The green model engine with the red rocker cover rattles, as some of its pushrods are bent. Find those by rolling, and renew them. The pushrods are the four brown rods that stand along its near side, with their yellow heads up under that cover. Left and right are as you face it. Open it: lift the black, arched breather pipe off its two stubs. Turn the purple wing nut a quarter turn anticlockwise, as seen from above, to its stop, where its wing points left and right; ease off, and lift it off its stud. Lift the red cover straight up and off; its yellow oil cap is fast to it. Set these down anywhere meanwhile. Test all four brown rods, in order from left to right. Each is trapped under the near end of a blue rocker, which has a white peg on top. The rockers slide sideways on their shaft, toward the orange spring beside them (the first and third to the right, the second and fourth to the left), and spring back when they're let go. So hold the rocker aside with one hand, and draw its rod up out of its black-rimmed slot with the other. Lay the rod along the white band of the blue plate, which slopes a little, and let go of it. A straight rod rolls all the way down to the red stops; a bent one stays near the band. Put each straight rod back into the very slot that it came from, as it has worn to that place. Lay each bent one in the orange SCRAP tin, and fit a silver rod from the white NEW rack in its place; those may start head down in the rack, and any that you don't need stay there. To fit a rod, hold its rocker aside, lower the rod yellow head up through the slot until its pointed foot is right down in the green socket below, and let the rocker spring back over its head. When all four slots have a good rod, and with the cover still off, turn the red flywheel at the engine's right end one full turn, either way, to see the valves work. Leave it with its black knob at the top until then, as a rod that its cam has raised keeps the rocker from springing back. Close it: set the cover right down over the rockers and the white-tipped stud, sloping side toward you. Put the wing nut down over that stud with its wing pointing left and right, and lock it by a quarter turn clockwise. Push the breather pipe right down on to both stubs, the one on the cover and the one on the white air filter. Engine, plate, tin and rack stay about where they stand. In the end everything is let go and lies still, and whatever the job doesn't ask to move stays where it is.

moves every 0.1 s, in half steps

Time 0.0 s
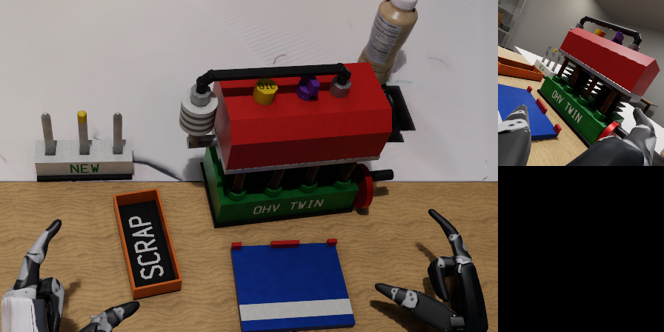C552 R575669352416487553552450570100e608681250 L482648328565477572427456552096e483675225

R477476518501500484460
R455448535504498470460
R447422544511496467460
R444418546512498467474
R444418546512498467491
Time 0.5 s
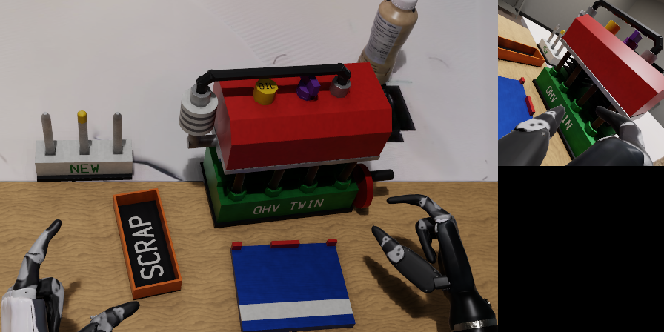C552 R566661361416512553535437570032e607681260 L482648328565477572427456552096e483675225

R443416544510496469500e495492592
R443414544511498467500e485486597
R441412542513498465500
R441410542510498469500
R437408539508498469500e444466602
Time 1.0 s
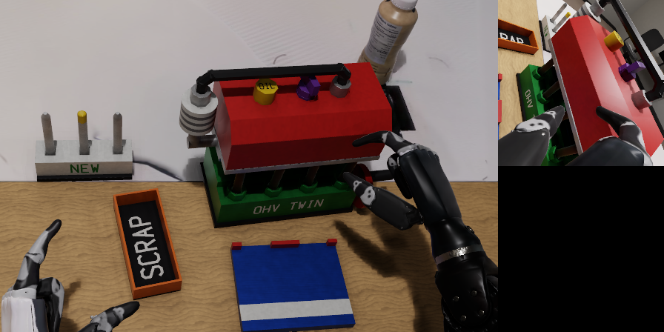C552 R554647371424538553511428568032e603676281 L482648328565477572427456552096e483675225

R435408537509500467500e431458597
R429408533508500471500
R428412531506500470500
R430416531506502468500e420436582
R440434522505500480500e424448552
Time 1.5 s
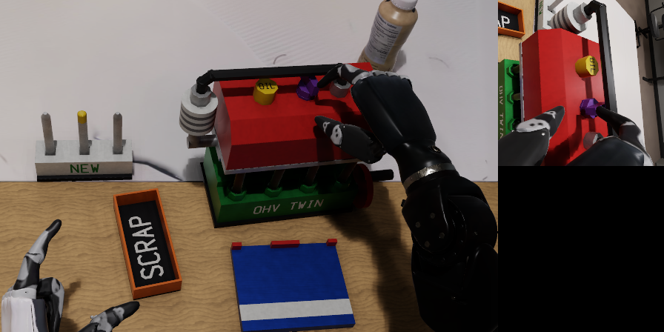C552 R541632380442559556491426567032e588666301 L482648328565477572427456552096e483675225

R453452509503498490500
R471472508501500492500
R479478506503500492500e456482503
R483480507502502494500e448486494
R480484503498500496500
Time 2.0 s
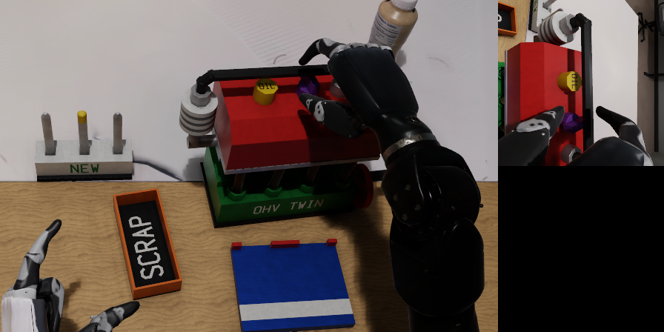C552 R535627382448564557485428567032e578661304 L482648328565477572427456552096e483675225

R478484502498500496500
R486482505502500496500e470484502
R490486501e476490498
R492492499
R498494500
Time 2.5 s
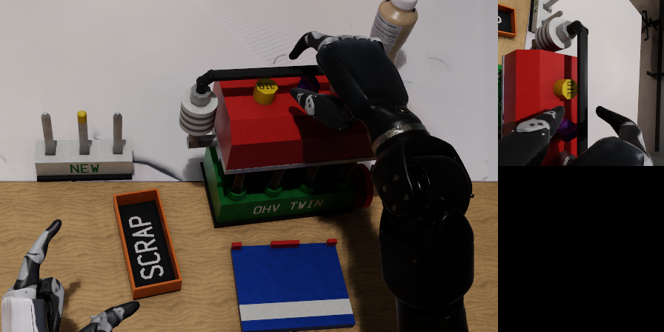C552 R533626383450565557483428568032e574659304 L482648328565477572427456552096e483675225

R500494500
R500492500
R500492500
R498494500
R498496500
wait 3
R494506506
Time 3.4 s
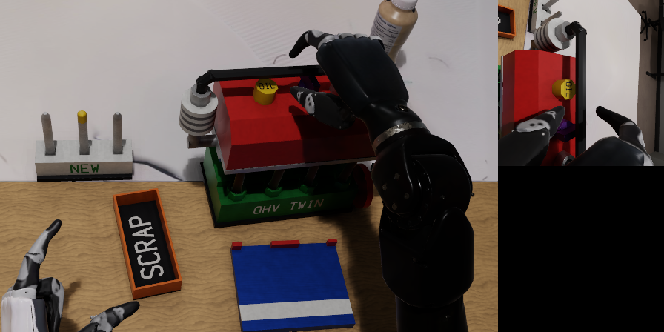C552 R533626383449565557483428567032e574658304 L482648328565477572427456552096e483675225

R485514513498502498500
R481522517
R481522515
R487520511
R491516507
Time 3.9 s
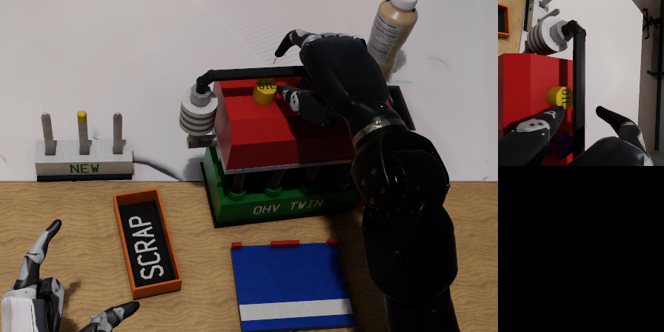C552 R530629386451566557483428568032e572658304 L482648328565477572427456552096e483675225

R496510506
R496508504
R498504502500500502468
R498502500500500502468
R500504500500500500492
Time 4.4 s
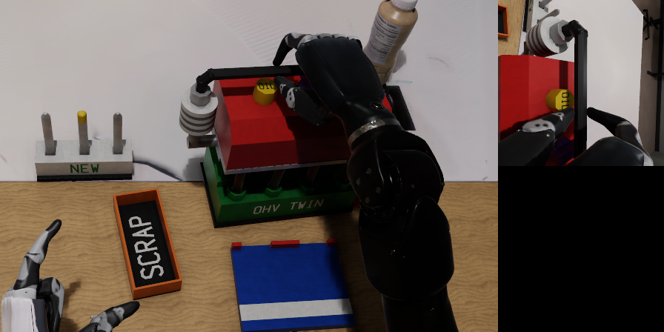C552 R529630387450565557483428568012e572658304 L482648328565477572427456552096e483675225

R500502500500500500491
R502502500500500500491e492500495
R504494502
R504486502
R504472502
R504456502
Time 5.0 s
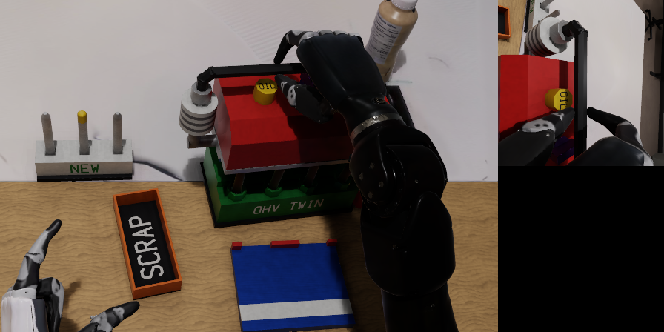C552 R529628387450567555482430569012e571657304 L482648328565477572427456552096e483675225

R502462502
R502476502
R502492502
R504496502
R504496502
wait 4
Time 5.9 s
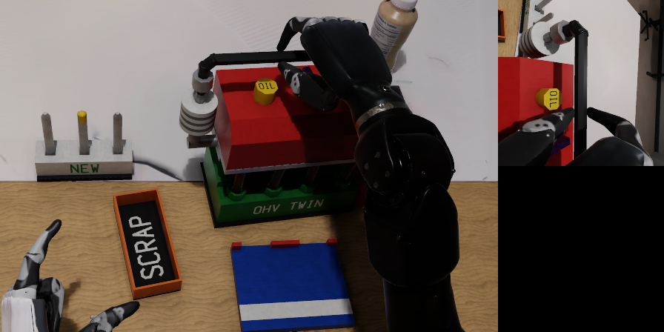C552 R529624387450566556483428568012e571655307 L482648328565477572427456552096e482675225

R500480500 L511492519497506512460
R500460500 L523484536492512525460
R521462520 L525478538494514528477
R543480541504500504491 L522476532498512522492
R560498555504504502491 L520482530497510520500e447490532
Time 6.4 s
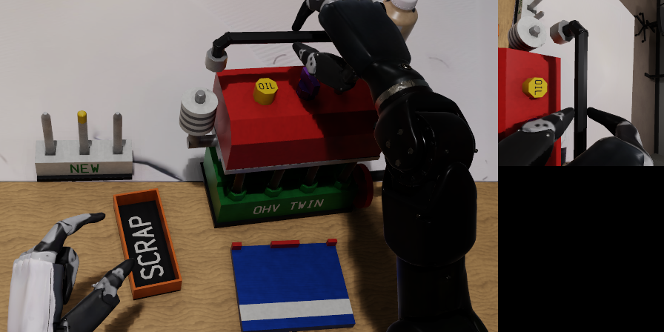C552 R534619392448564557484428568012e573652311 L487646335573493568439448560048e475674231

R545504539 L515488519497508514500e454490521
R542508535 L513486519499508516500
R547510542502500500491 L514488525497508518500
R560512551 L520484528497510520500
R547514538 L515486519499508514500
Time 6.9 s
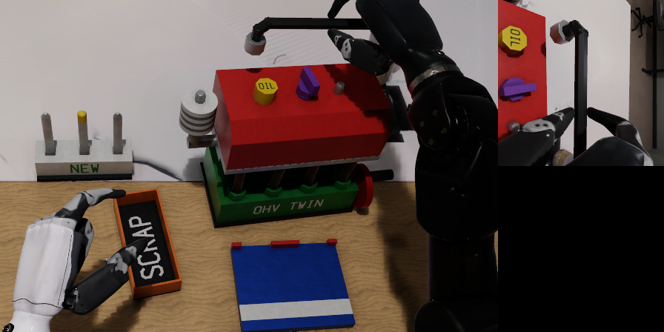C552 R545622401449564558486427567012e582651315 L491643340578505562451442566048e466672238

R546516533502502500491 L515486519499508514500
R549520538 L516490523495508518500e461484533
R561528543500502500491 L518484527497508520500e457482541
R552526534 L515486519499508516500
R550526530500504498491 L517486519499508516500
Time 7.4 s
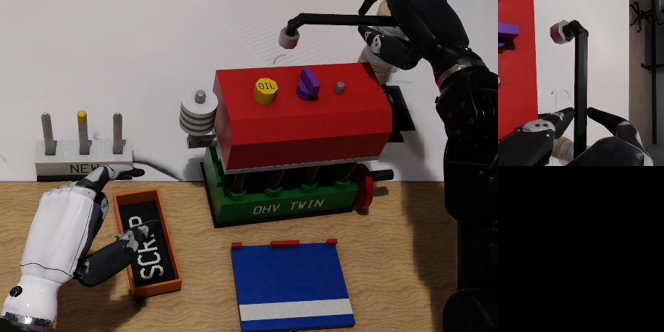C552 R557625410449562559488426567012e590651318 L494642345580517557463439570048e459669245

R554530532 L518488523495508518500
R561534537500502500491 L520484528497510520500
R550530528 L514484521499508514500
R547534520 L514486521499506516500
R549542516 L516488523497508518500
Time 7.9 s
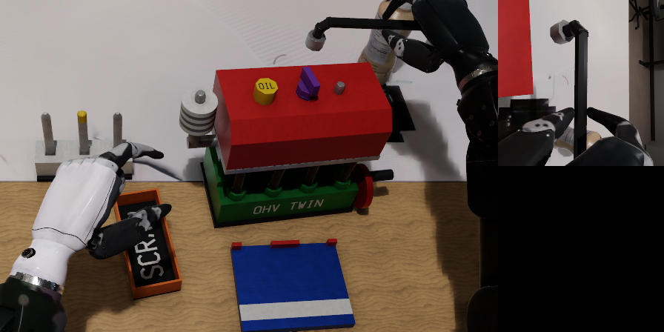C552 R567631416449561560489426566012e597652319 L499640350580531551476438575048e454666254

R561552519 L520482526497510520500
R549542514 L513484519499506514500
R547544510 L515484519499506514500
R548548508 L518490523497508518500
R556558508 L518484527496508522500
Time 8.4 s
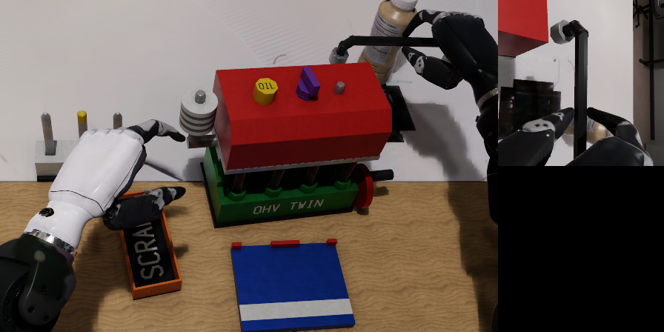C552 R577640419449561561488425565012e604653318 L503638354579542545488438578048e450662263

R546550505498502498491 L510486521499506516500
R542548501e549506490 L512484521499506514500
R544552497498498496491e557506486 L516490525495506518500e500482548
R562568497496500494491 L520484528495508520500e502480558
R548552498 L514482521499506512500
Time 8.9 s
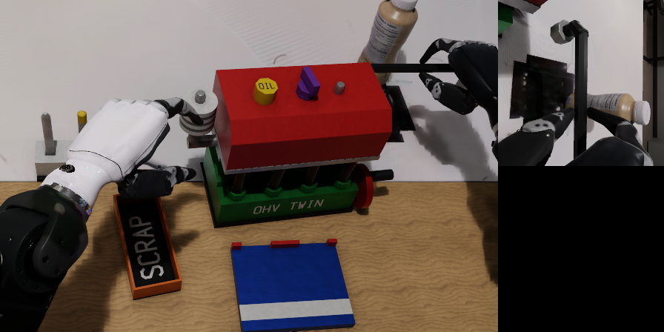C552 R590653420450563560487426566012e615655315 L507636360574556538504441581048e448656275

R539552491496500498491 L514484521499504514500
R537556485498496498491e548506481 L516490523495506518500
R544566481e556504478 L522484526497508520500
R543558485496500494491 L512484521499504514500e511484541
R540556481496498496491 L515484519497504514500e517486541
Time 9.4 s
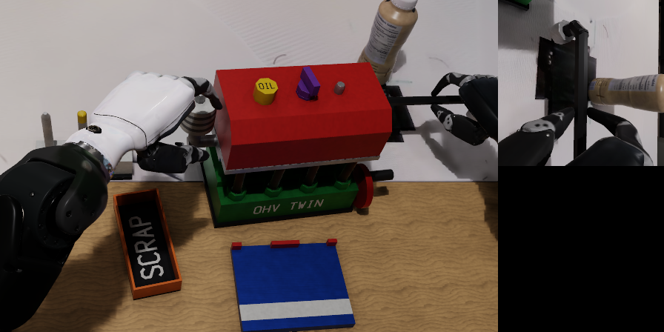C552 R598665417451564559485427567012e624656311 L511635364567567532516446583048e448651285

R534558478 L520486522495506516500
R538568475498498498491 L524480526497506518500
R532558480494498496491e539496485 L516484521499504514500
R515548489e530490496 L524482524497506520500
R512542499 L536482531492508527500e535458573
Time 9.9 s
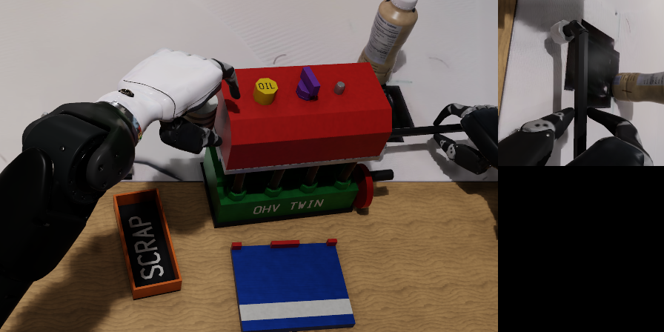C552 R603677413450565557482428567012e629656309 L515633369556579525528454584048e451643297

R506532502 L543472537492508531500e546450584
R498526500 L553468536494510530500
R496514500 L553470536494510530500
R492510497e510490505 L552474534494510532500
R492506497502498502523e514490503 L552478534493508534500
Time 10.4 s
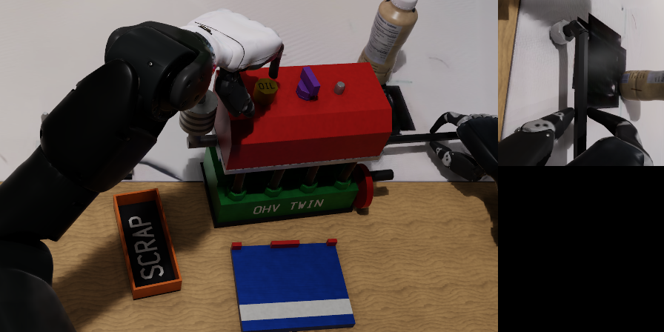C552 R603681413449565557483428567013e629654310 L525631377533593514543472586048e461630314

R500506498500500498523 L554480532493508534500
R508504501498502498514 L537482519497506520500
R508500495498500500505 L533486516497506518500e526444530
R511496491 L527498518494504522500e528442528
R513496489 L529494520494502522500
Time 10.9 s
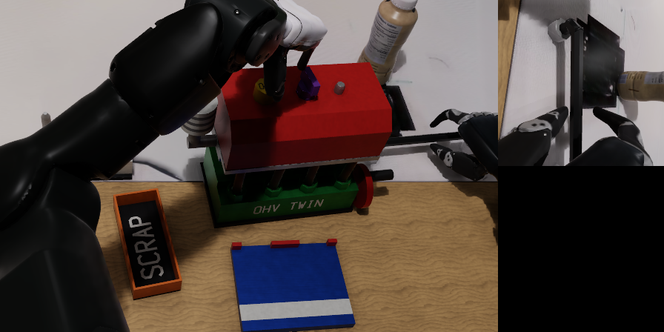C552 R603679413450565557482427566025e632654310 L533630382515599507551486585048e470616323

R513504491e527494492 L521490512499502512500
R511500491e529490494 L519496507499504510500
R511496493 L516502507497502512500e515466511
R510488495 L513504509497500512500e513462511
R506492494 L515498509499502510500
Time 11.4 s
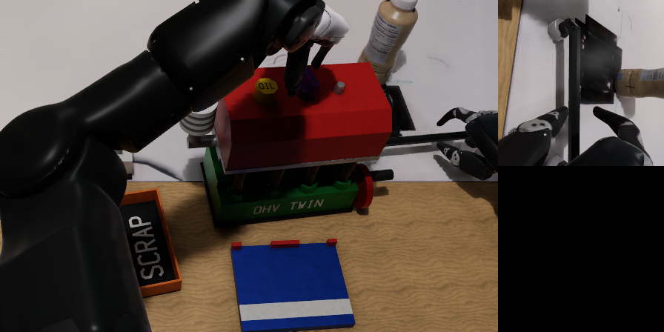C552 R605677412450565557482427566025e636652309 L537630383505600505553493584048e475609327

R507494492 L515498509497502510500
R509494493 L518500507497502510500
R508496495e520490496 L516502503497502508500
R506500496e516490499 L508500503e506478504
R506504496 Le498482502
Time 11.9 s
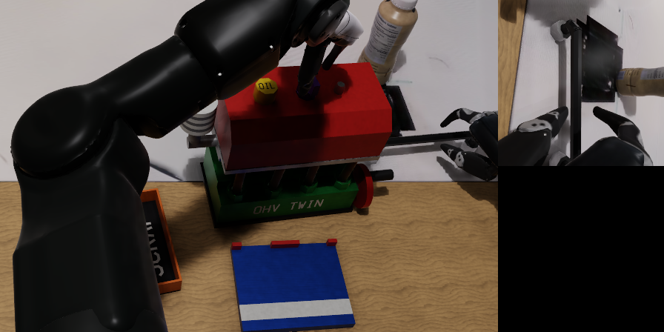C552 R606676411450566557482428568025e639651308 L540631384500600502555498583048e479605328

L498496502
L496498502
hold
hold
L496514502
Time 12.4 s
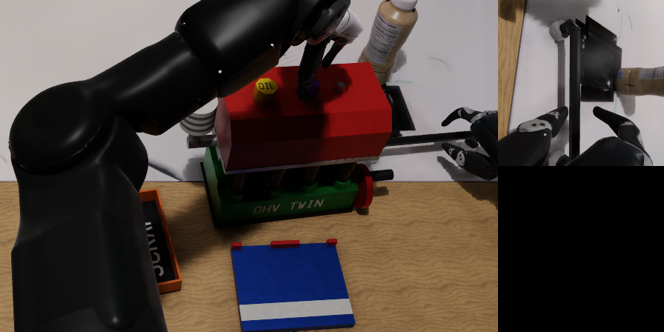C552 R606676411450565557483428567025e639651308 L540631385500600503555498584048e479604328

L492528501
L486524497
L482512495
L482502497
L484500499e480486495
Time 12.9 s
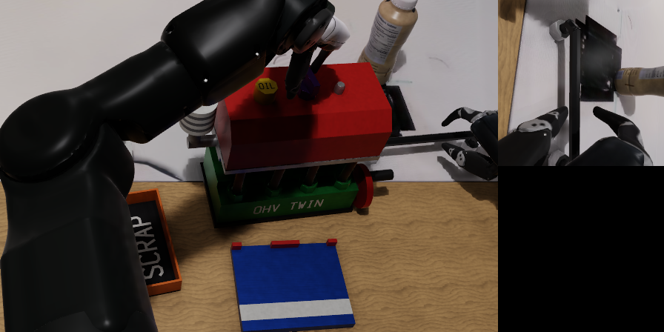C552 R606676411450565557483428567025e639651308 L537634385500600503554498584048e477606327

L484502497e478486494
L480500495
L485496491
L487500489
L489502485
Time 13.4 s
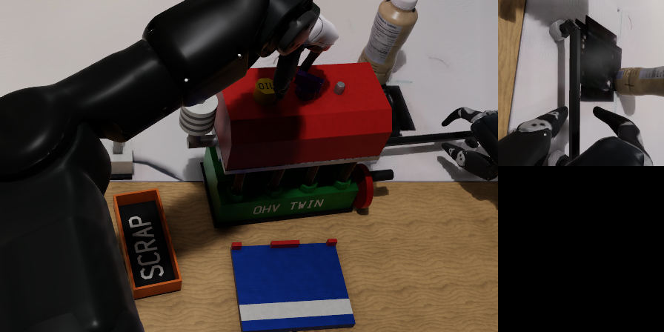C552 R606676411450565557483428567025e639651308 L533633383500600504554497584048e472604326

L491504483
L499504484
L509504487e496490500
L509502491e500488500
L508502495
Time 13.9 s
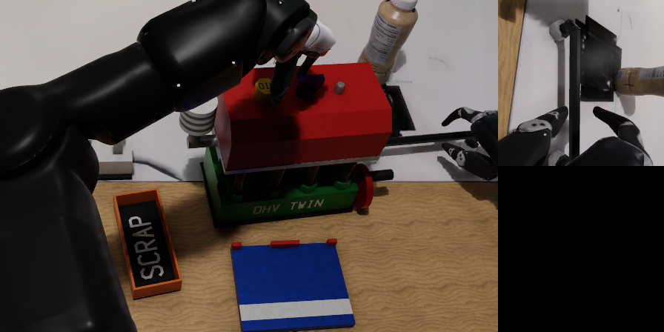C552 R606676411450565557483428567026e639651308 L533634381500600503553497584048e470603326

L509500509
L512502521
L522504524500498500511
L527506520500496500511
L523504512500498500505
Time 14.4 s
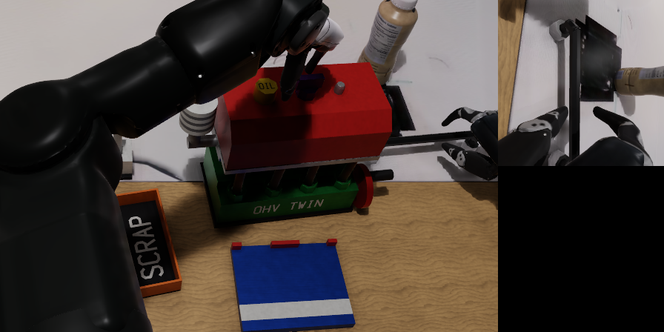C552 R606676411450565557483428567026e639651308 L536635385500600502552498585051e475603327

L519504507500496500500
L518504507
L520504505500498500500
L516502505
L508506501502498500493
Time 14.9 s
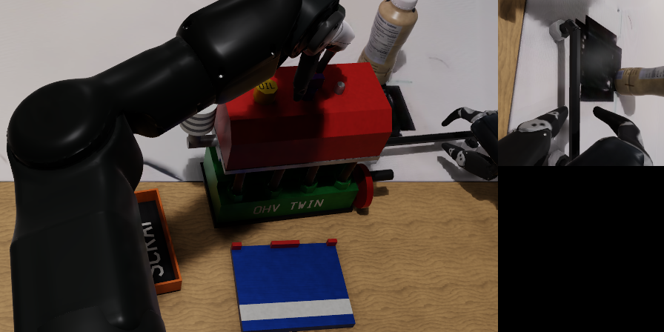C552 R606676411450565557483428567026e639651308 L539636386500600502550498587051e479603328

L502510496502498500493
L500512494
L502512496
L504510498
L504506498500502500460
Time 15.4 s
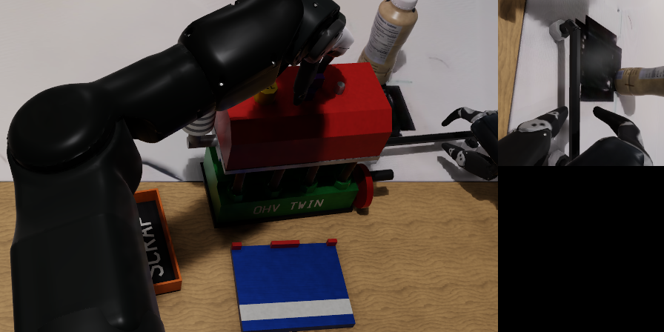C552 R606676411450565557483428567026e639651308 L540637386500600503549498587036e478604328

L502504498500502500460
L502502498500500500481
L502502498500500500481
L502502498500502502481
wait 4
L502498504500500500490
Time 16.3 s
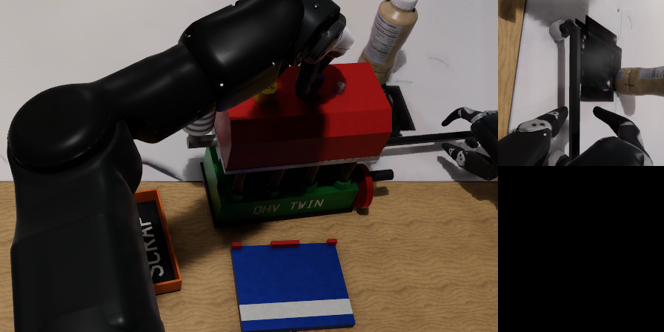C552 R606676411450565557483428567026e639651308 L540637386500600503549498587022e479604328

L501492508500498500490
L500484506
L496476504
L496478504
L498486502
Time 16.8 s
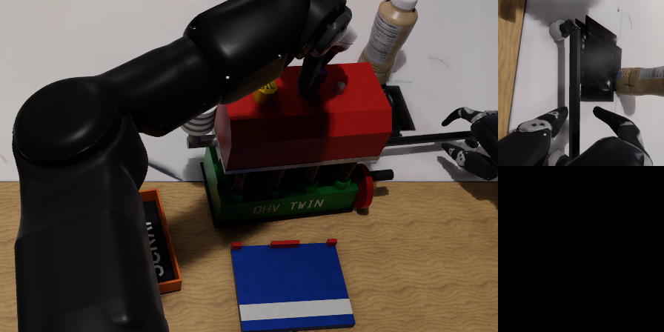C552 R606676411450565557483428567026e639651308 L540635386499600502549498587022e480603329

L498494502
L498496502
L498496502
L498496502
L498496500
L498496500
hold
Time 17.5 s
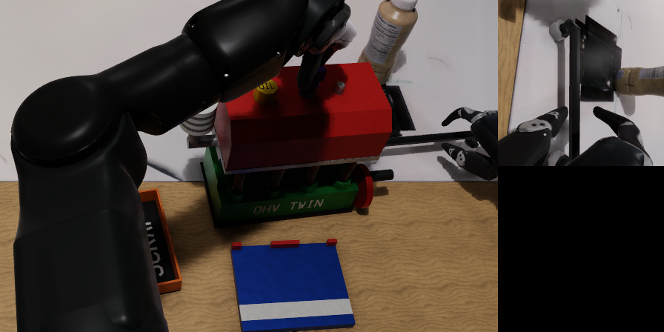C552 R606676411450565557483428567026e639651308 L540635387499600502549498587022e479602328

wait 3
L500484500
L500470500
L481464483502502498490
L459472461502506496490
L443478452502506496490
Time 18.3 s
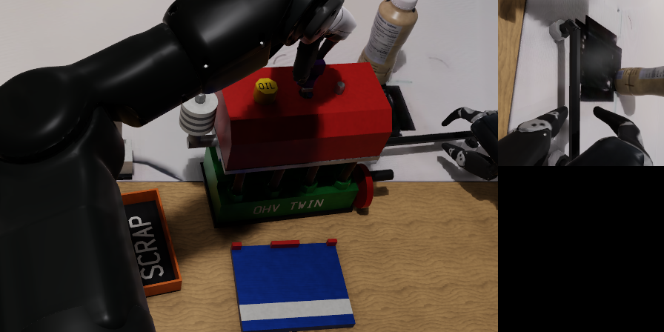C552 R606676411450565557483428567026e639651308 L536628381501600503552497585022e473600327

L437496453502504496490
L437510453
L435518453500502498490
L458514471
L458520475500502498490e450504470
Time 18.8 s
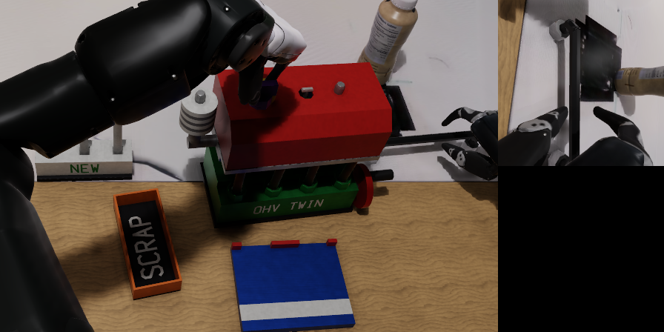C552 R606676411450565557483428567026e639651308 L523629372504600504554495584022e457603319

L452528466e443510462
L435532463
L456526477
L462530477
L456532471
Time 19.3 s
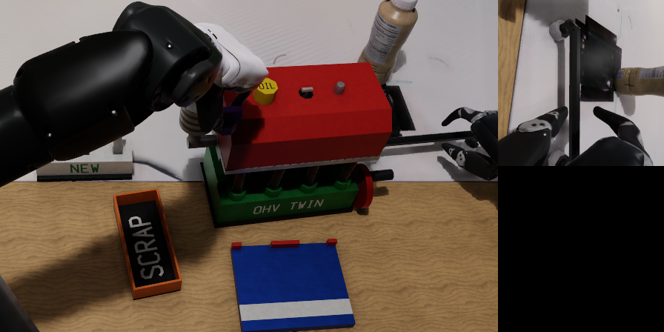C552 R606676411450565557483428567026e639651308 L514634366504600504555494583022e447605312

L441542463
L460530477500500500490
L461534481
L455542481
L440552475
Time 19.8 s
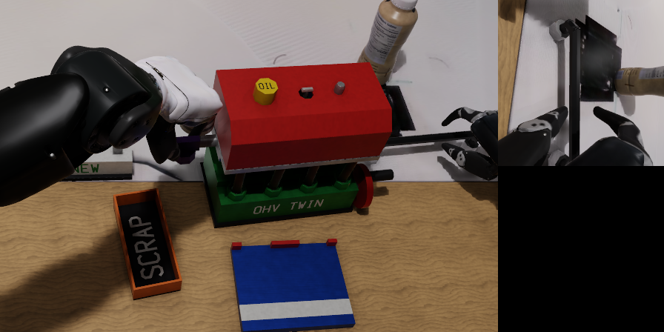C552 R606676411450565557483428567026e639651308 L502643359504600505556493583022e437610301

L457538483
L461538489498498502490e484530469
L456546495500498502490e485536465
L448562492
L461546491
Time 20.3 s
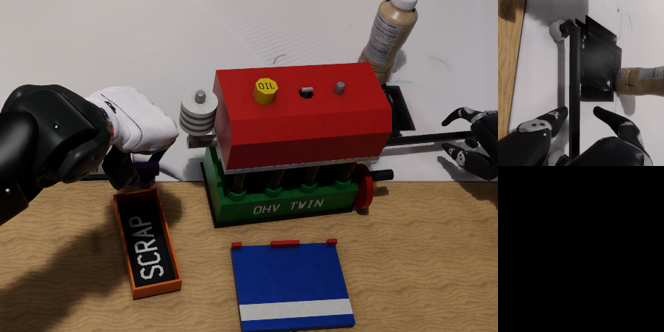C552 R606676411450565557483428567026e639651308 L491653357503600504555495583022e432616293

L460544495498496502490
L456552501
L446564498498496504490
L462546495496496504490
L466546497
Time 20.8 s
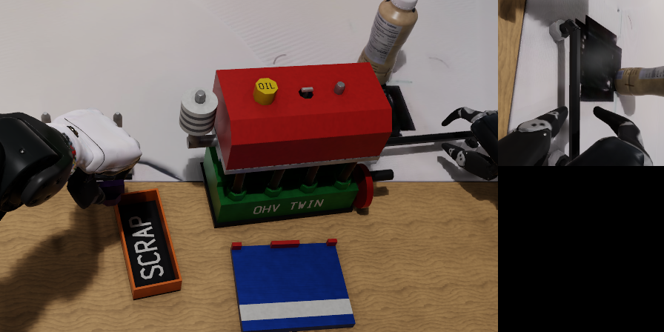C552 R606676411450565557483428567026e639651308 L482662357502600504553495585022e429619287

L460554503498498502490
L448568500498494502490
L466548495
L470550496496498502490
L466558501498498504490
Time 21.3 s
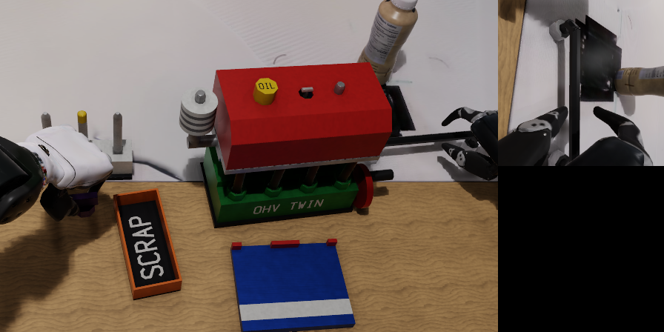C552 R606676411450565557483428567026e639651308 L473673359501600504551496586022e429622284

L460570503
L480550497
L494544496
L502546496
L504542496
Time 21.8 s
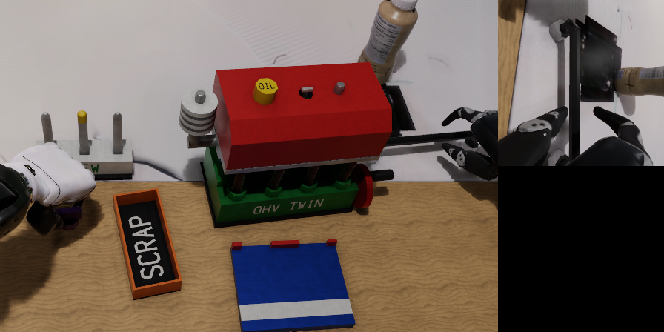C552 R606676411450565557483428567026e639651308 L469684360500600504550497587022e430626283

L505536492
L502524496e502498506
L502518496e500492506
L500510500498500502527
L498504502500500500527
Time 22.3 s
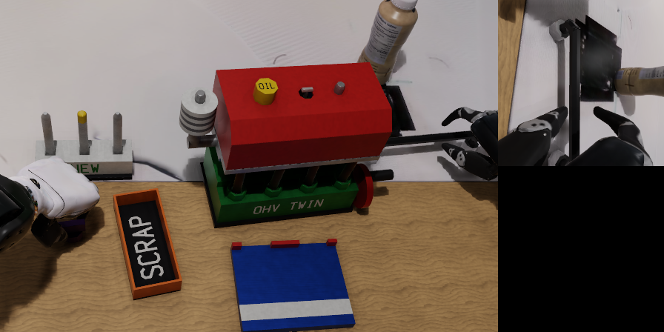C552 R606676411450565557483428567026e639651308 L470688359500600503551498586031e431627284

L498502500500500500519
L500504498500500500506
hold
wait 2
L500488502
L500476504
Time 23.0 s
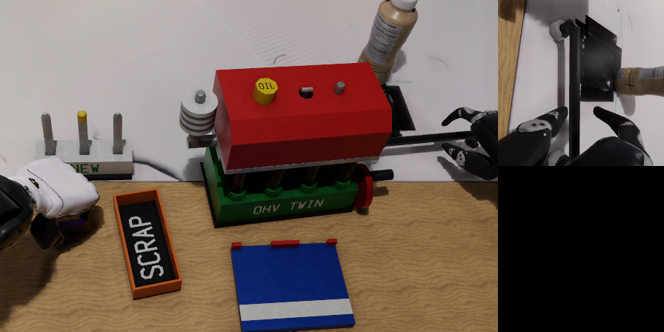C552 R606676411450565557483428567026e639651308 L469688359500600502550498586040e430626284

L498458504
L498446502
L496462504
L496482506
L498496502
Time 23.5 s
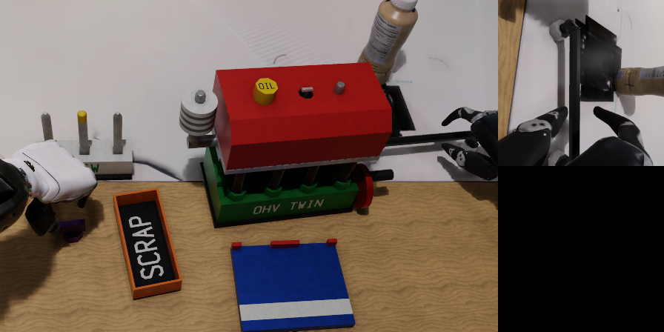C552 R606676411450565557483428567026e639651308 L469681359500600503551498586040e429622284

hold
hold
L523468520498498498500
L545434541
L560408561504502494500
L562402563505504492500
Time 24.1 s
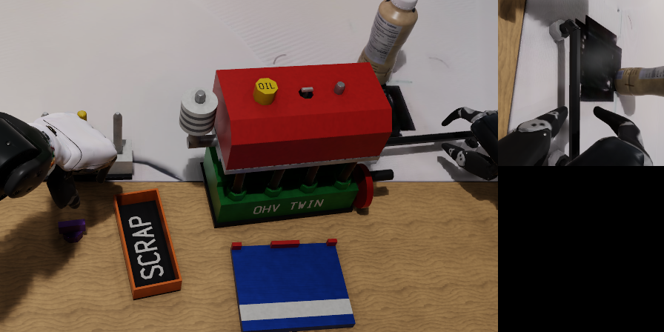C552 R606676411450565557483428567026e639651308 L476670365502600499550499587040e432619291

L556404560504502494500
L556404558
L560404555502500496500
L562402553502502494500
L566402551502502494500
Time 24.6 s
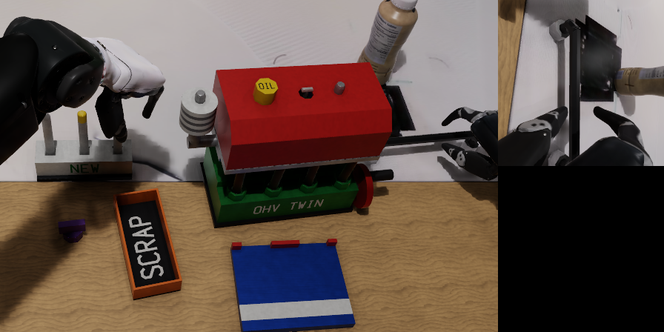C552 R606676411450565557483428567026e639651308 L489649376506600499550498587040e441611305

L569404545502502494500
L580410536500502494500
L586416526500504494500
L587440517500506494500
L581462510498504494500
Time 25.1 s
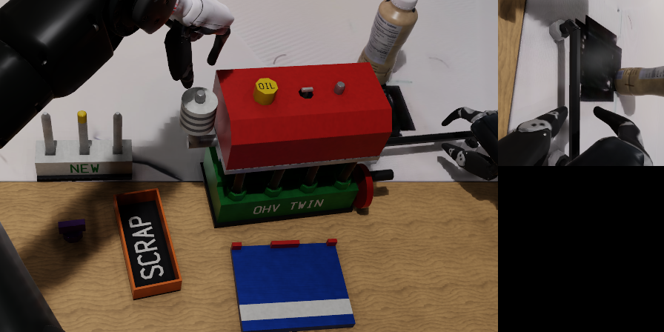C552 R606676411450565557483428567026e639651308 L508632382510599497552497586040e452602316

L570476505
L546486503
L538494501498504498500
L534502501
L532504502
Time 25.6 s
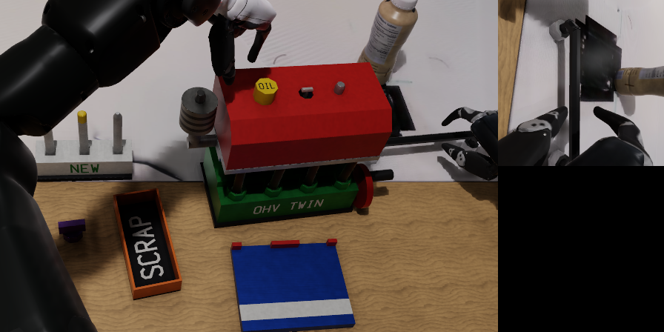C552 R606676411450565557483428567026e639651308 L519630383513599495553497585040e459601321

L530502500498502498500
L524502500e512490507
L518502501e508488505
L516500503
L516500503
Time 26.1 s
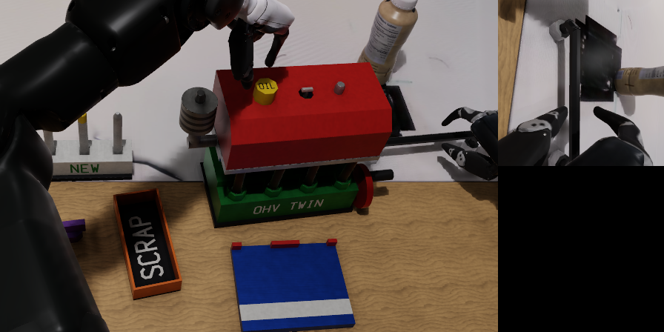C552 R606676411450565557483428567026e639651308 L523630382514599494553498584041e462600322

L518502501498502498500
L516502501
L508500503
L504498502
hold
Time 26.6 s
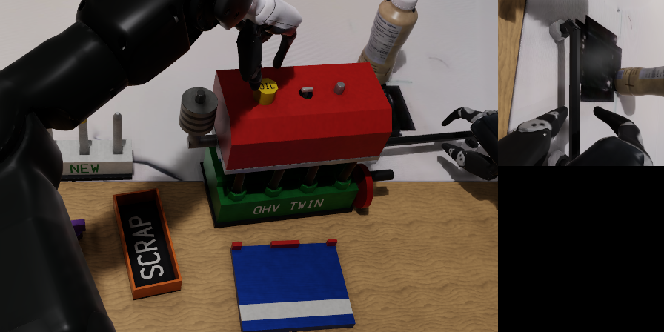C552 R606676411450565557483428567026e639651308 L525631383514599493554498584041e463600323

hold
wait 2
L504518498
L506534496
L504530496
L502524496
